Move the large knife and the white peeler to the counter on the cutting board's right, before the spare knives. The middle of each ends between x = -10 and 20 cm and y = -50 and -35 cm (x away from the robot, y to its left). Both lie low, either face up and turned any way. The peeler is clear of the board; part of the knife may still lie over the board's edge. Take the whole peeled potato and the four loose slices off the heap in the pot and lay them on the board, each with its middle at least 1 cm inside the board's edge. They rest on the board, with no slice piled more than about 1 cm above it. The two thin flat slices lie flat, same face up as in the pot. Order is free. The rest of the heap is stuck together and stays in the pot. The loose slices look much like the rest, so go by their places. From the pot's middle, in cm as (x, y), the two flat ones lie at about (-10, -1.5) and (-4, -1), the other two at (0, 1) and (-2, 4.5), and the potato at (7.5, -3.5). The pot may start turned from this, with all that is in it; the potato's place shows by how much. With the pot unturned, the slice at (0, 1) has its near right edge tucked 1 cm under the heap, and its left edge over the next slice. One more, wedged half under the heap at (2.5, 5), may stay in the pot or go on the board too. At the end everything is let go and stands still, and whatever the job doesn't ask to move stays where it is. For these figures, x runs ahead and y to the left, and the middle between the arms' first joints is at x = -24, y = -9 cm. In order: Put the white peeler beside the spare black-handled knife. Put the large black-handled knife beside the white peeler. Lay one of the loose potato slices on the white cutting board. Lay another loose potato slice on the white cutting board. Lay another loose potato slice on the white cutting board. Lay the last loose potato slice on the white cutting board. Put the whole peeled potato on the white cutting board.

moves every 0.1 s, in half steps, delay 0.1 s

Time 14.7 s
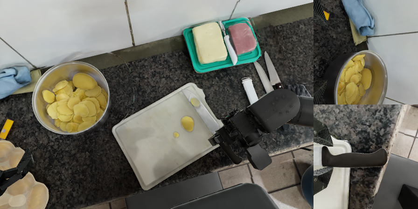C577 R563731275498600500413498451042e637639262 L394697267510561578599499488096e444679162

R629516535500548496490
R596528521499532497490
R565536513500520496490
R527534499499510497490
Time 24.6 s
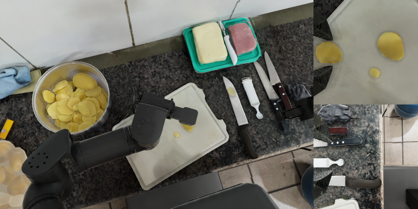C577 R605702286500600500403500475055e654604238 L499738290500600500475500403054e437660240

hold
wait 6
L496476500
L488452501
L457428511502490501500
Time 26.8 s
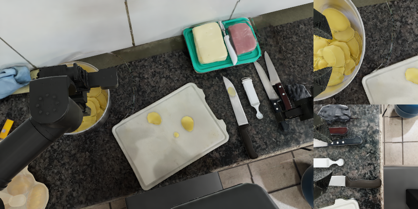C577 R605702286500600500403500475055e654604238 L438711301500600501518501402060e408636225

L415562506497480501507
L450556503497488501505
L477552498
L496530498
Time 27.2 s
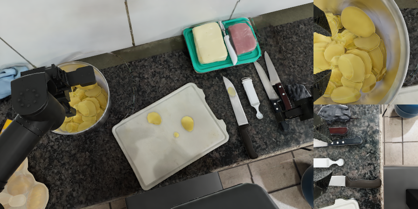C577 R605702286500600500403500475055e654604238 L426721302500600501527501404067e408639223

L500512496
hold
hold
L501514498
L500524500
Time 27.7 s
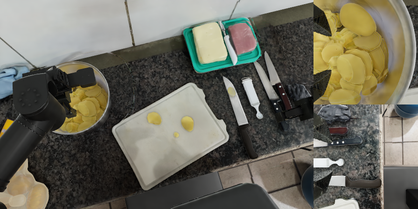C577 R605702286500600500403500475055e654604238 L426723302500600500527501404067e408640223

L501526498
L501522498
L502512496
L500506496
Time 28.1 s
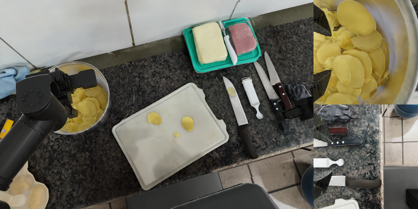C577 R605702286500600500403500475055e654604238 L426727302500600500527500404067e409641223

L502504496
L502504496
L500504496
L500504496
L502504496
L502504496
L500498496
L502492496
L501494498500500500480
L499494502501500498480
L496496503500500500484
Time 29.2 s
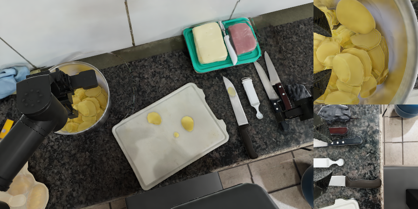C577 R605702286500600500403500475055e654604238 L426726302501600500527500404055e409641223

L497500501500500500493
L492500507502500501493
L488498516502500501493
L485494522
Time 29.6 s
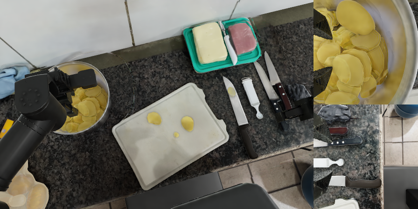C577 R605702286500600500403500475055e654604238 L426726303501600500526500404055e409641223

L487492523
L492476516
L498460510
L498468508
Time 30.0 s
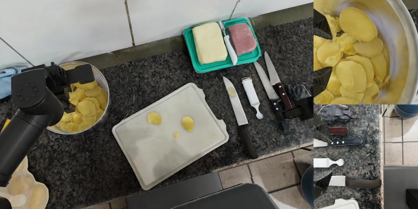C577 R605702286500600500403500475056e654604238 L424723305500600500527500404055e409640225

L497484507
L499496502
L499496502
L497496501
L497496501
hold
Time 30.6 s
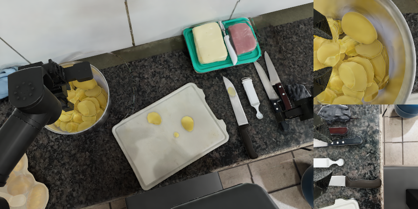C577 R605702286500600500403500475055e654604238 L424721306500600500527500404055e409639225

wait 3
L520484485500504500490
L541468471498508499490
L565450451500512500490
L578438438500514500490
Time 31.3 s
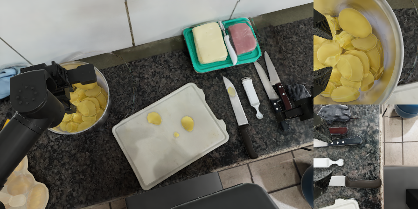C577 R605702286500600500403500475055e654604238 L430715300500600500523500403055e407637223

L592434429500520500490
L591436430502522501490
L593460425500518500504
L597482422500514500500
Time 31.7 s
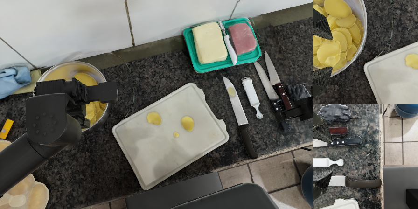C577 R605702286500600500403500475056e654604238 L448703286500600500511500401055e405635220

L598524420498516499490
L597554422499520497490
L592574418496520498490
L592576418496520500490e536538537
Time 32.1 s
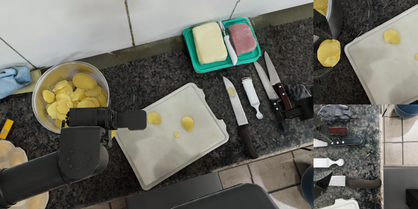C577 R605702286500600500403500475056e654604238 L467710272500600502500502400055e409639224

L592576418496518500490e546542544
L590574419498518499490
L584574422496518498504
L576572425496518500490
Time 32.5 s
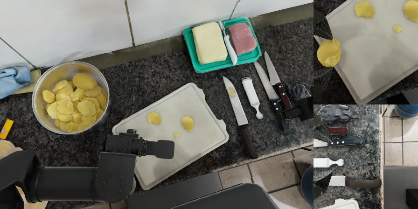C577 R605702286500600500403500475056e654604238 L484725258501600501489501401055e417648231

L547568454497510501493
L520570467495504502493
L503550488497500501493
L503532495e503530470
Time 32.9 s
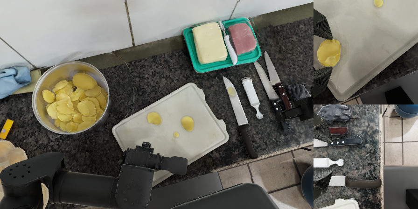C577 R605702286500600500403500475056e654604238 L490736252500600500484500401055e423657231

L501516498500500500514e501520479
L499510493497500501511
L500504496498500499509
hold
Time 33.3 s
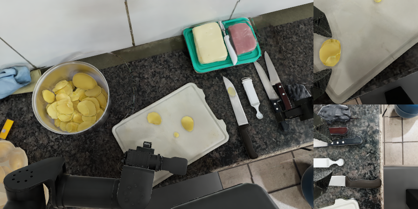C577 R605702286500600500403500475056e654604238 L491738252501600500484500401065e424660228

hold
hold
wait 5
L493472505
L487446509501498503500
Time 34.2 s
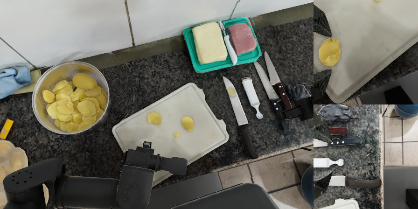C577 R605702286500600500403500475056e654604238 L490737251501600499484499401066e422658228

L454426536502494505500
L426420553504492506500
L407414569505486507500
L408412567504486506500
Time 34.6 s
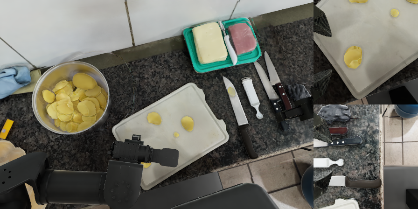C577 R605702286500600500403500475056e654604238 L477722258496600498490498401066e415647228

L406412571505486507500
L404412572506486510500
L399422572505486509500e464426478
L396430574505486509500e469430476
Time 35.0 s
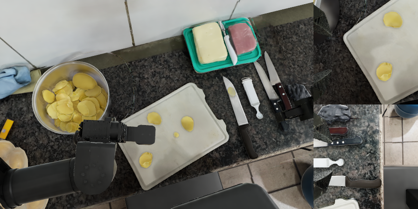C577 R605702286500600500403500475056e654604238 L459707270491600498498498400066e407635223

L386460581506486510500
L384494580505486509500
L387534570503484508492
L394556565500484509492
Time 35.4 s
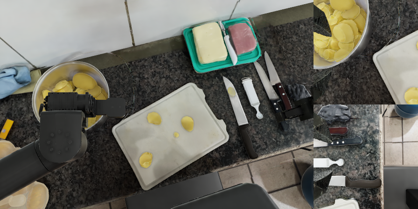C577 R605702286500600500403500475056e654604238 L437705286485599501507502400065e404629220

L408568549498486508488
L419568545499488506491
L447562523498492504494
L469554510
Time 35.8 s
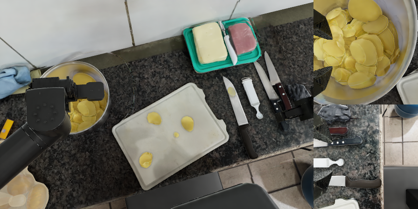C577 R605702286500600500403500475056e654604238 L420718295481598499515502401053e405632221

L490532502
L498510499
hold
hold
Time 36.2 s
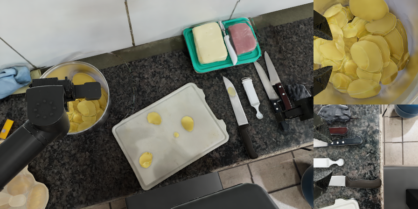C577 R605702286500600500403500475056e654604238 L419722295481598498515501401052e406635222

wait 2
L496508503
L493516505
L492520503
L496520500
L498512499
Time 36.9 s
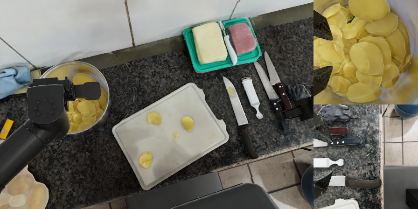C577 R605702286500600500403500475056e654604238 L418725296480598499515502401052e406635222

L498504499
L498502499
hold
hold
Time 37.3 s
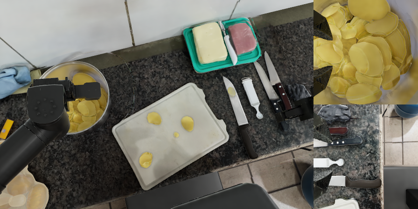C577 R605702286500600500403500475056e654604238 L418725296481598499515502401052e406636222

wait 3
L501498498
L501494498
L503494499500500500479
L502494501502500501479
L500496500502500501483
L499500497500500500493
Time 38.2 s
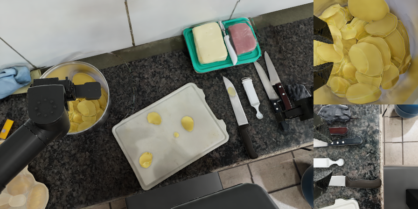C577 R605702286500600500403500475056e654604238 L418724296480598499515502401038e406635222

L498490499500500500494
L498480499500500500494
L499468502500500500494
L501462503500500500504
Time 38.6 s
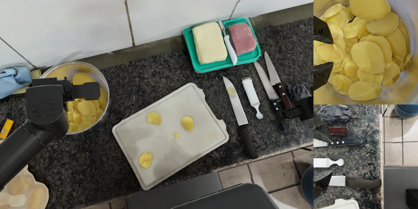C577 R605702286500600500403500475056e654604238 L418722295481598498515501401038e406634222

L500474504
L499488506
L501496503
L499496502
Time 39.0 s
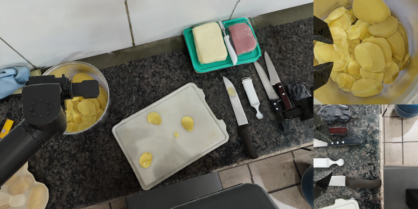C577 R605702286500600500403500475056e654604238 L418719296481598498515501401038e405633222

L499496502
L501496503
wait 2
L525482494501502498500
L552464489502506496500
L585444485501510494500
L600430481502512492500
L615428482502514492500
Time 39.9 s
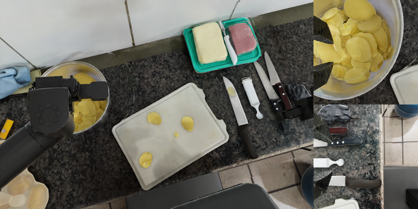C577 R605702286500600500403500475056e654604238 L433709292484599499510501401038e406631224

L619432479502514492500
L627462474502514492500
L631486472501512494500
L630528469498514495500e549506570
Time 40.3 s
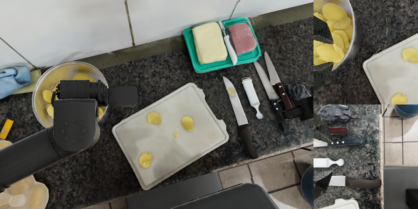C577 R605702286500600500403500475056e654604238 L457700287489599501503501400038e411630232

L624552473499516493500e556518564
L615568468497516492500
L613576467497514492500
L614582466496512494500
